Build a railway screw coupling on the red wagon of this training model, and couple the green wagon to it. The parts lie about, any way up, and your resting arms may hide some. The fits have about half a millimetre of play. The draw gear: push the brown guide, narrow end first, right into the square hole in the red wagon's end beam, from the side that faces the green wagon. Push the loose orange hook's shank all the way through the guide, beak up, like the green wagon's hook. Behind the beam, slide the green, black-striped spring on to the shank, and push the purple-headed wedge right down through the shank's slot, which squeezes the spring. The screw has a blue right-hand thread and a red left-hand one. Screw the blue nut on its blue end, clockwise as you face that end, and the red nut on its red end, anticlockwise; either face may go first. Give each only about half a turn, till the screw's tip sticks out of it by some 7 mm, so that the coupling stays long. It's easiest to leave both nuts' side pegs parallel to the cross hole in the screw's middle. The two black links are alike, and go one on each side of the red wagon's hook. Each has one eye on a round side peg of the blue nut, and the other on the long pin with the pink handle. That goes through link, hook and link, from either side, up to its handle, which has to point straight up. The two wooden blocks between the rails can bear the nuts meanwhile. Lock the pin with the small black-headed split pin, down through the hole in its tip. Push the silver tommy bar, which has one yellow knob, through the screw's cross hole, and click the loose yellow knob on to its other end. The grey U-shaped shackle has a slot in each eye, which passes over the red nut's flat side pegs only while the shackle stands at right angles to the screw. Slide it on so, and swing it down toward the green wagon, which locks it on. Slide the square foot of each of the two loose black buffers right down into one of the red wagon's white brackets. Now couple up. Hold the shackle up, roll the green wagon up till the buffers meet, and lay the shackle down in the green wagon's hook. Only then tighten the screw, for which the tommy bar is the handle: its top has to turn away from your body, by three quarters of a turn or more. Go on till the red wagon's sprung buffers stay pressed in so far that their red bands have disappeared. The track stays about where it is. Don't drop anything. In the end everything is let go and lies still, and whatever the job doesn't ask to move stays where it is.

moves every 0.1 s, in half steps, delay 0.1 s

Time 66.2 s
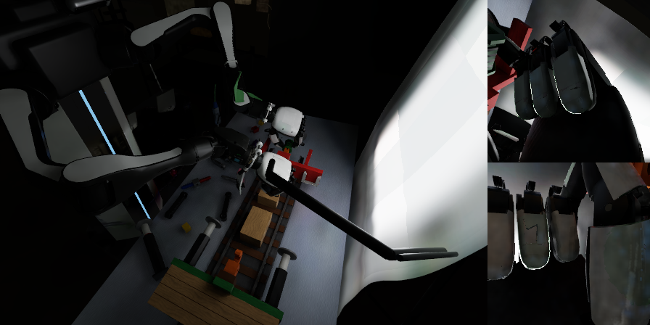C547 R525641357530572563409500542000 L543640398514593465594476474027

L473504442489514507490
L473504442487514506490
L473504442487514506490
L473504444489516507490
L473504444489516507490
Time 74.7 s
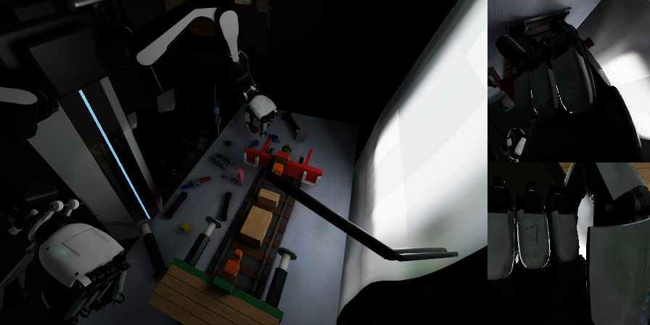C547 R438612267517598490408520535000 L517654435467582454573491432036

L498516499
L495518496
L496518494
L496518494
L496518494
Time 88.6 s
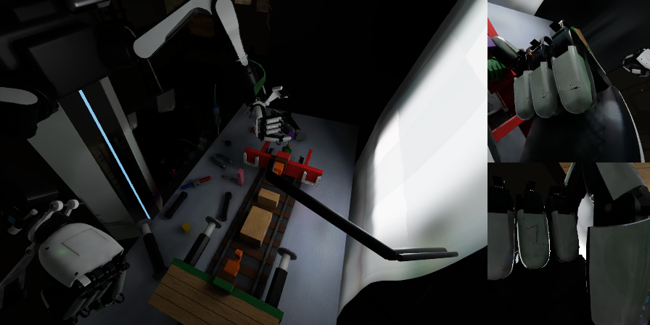C547 R438612267517598490409520535000 L542626396570562464462490408016

L497522501503518503490
L496526501506516502490
L496524501506508502490
L496524501505490504490
L494524500503474503490
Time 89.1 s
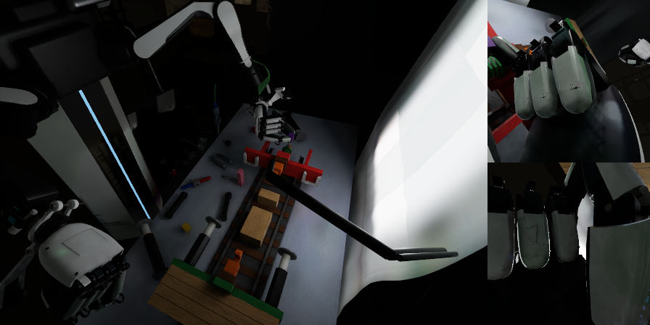C547 R438612267517598490409520535000 L542627396567561459455490411016

L493526502505492504490
L493530502506518508490
L497530503506504506490
L495532502506480502490
L493534502507494505490
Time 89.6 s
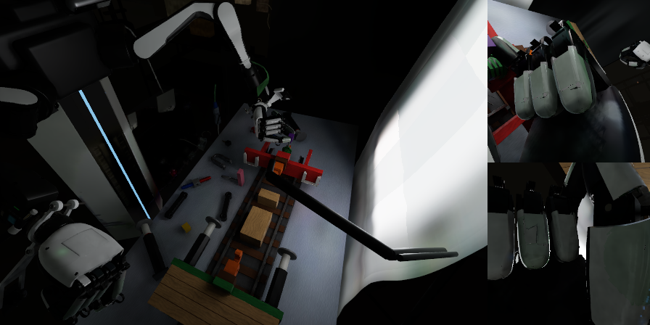C547 R438612267517598490409520535000 L542628396569560459457489410016

L492536504507518509490
L496534505508510507490
L495534502509492505490
L493534502509490505490
L492532504510494508490
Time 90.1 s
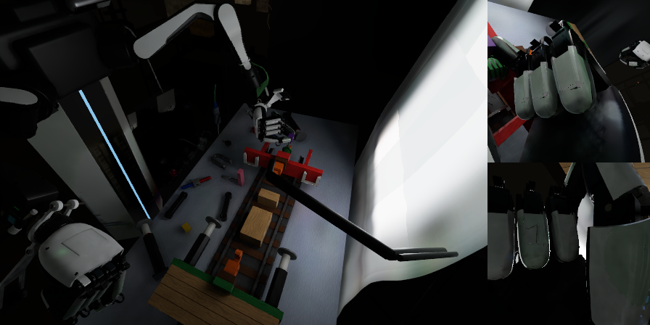C547 R438612267517598490409520535000 L542628396569559458456488411016

L494532504508496507490
L494532504508496507490
L494534504508498507490
L494534504507498509490
L494534504507498509490
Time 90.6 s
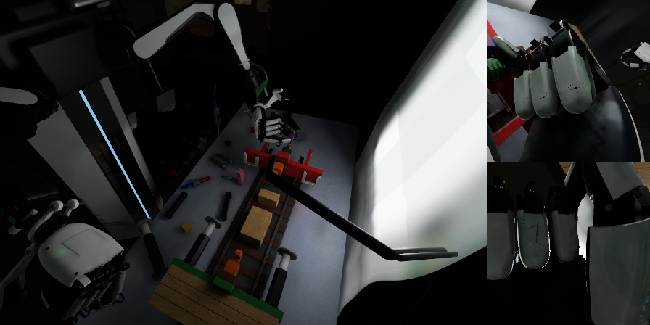C547 R438612267517598490409520535000 L542628396569559459457489411016

L494532504510498508490
L494532504510498508490
L494532504508498507490
L494534504508498507490
L494534504508498507490
L494532504508496507490
L499508502503498503490
L503482499498500499490
L503486499
L502490501
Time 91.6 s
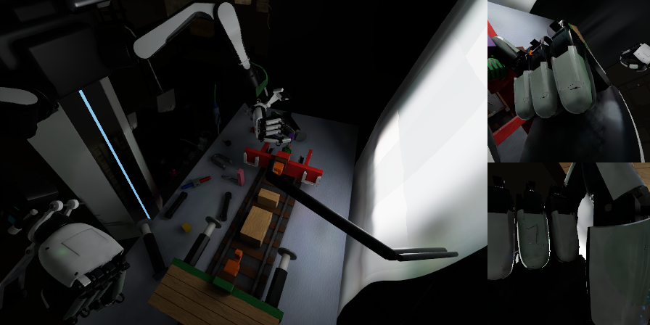C547 R438612267517598490409520535000 L542628396569560459457488410016

L502492501
L502490501
L502490501
L502490501
L502492501
L502492501
L503494499
L502496501
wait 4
L498504499499502497490
L496510499499506497490
L496516499498492499490
L492522497500476500490
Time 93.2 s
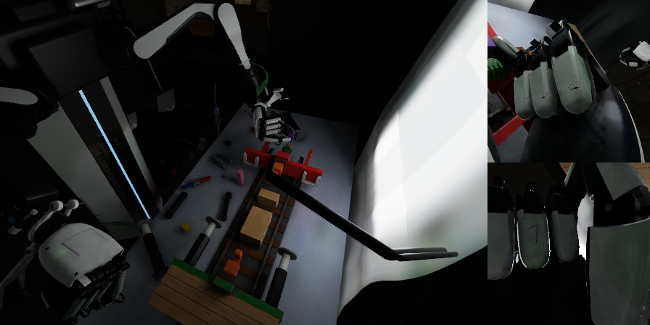C547 R438612267517598490409520535000 L542627396570558458456489411016

L492526497501494504490
L492528499502518507490
L491530497501502503490
L491534497502474501490
L488536498502490505490
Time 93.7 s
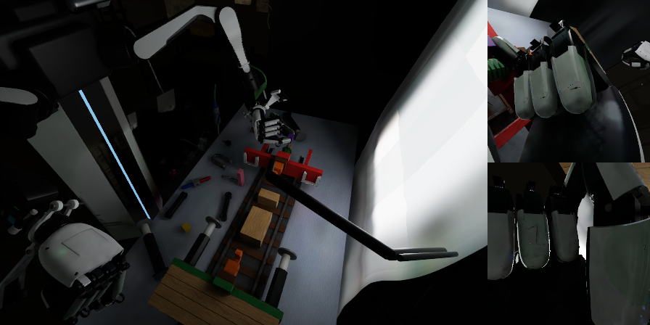C547 R438612267517598490409520535000 L542629396575553462462488408016

L487540500503516510490
L490536499504510508490
L490534499506492506490
L490530499506490506490
L492526499506496506490
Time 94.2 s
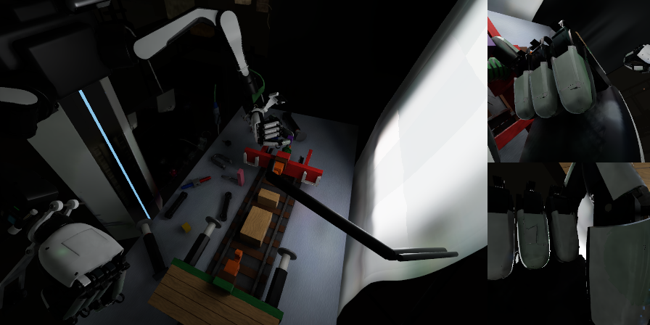C547 R438612267517598490409520535000 L542630396574554460461486409016

L492526499506498508490
L492524499506498506490
L491524501506500506490
L491526501506500508490
L492524499506500506490
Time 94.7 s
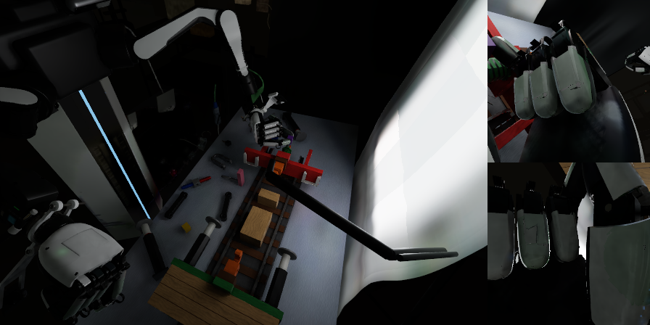C547 R438612267517598490409520535000 L542630396575554461462486409016

L492522499504500506490
L492522499504500506490
L492522499506500506490
L492522499506500506490
L492522499504500506490
L491522501504500506490
L492522499504500506490
L492522499504500506490
L494522500504500506490
L494520500504500506490
L494524500505504504490
L493528502505508504490
L493528502505496504490
L494526500505482504490
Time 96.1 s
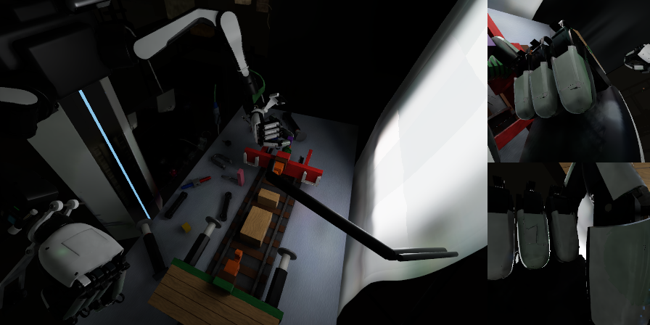C547 R438612267517598490409520535000 L542631396574554460460486409016

L494524500504498506490
L495526502506520508490
L495524502505504504490
L496520501504480499490
L494514500503488503490
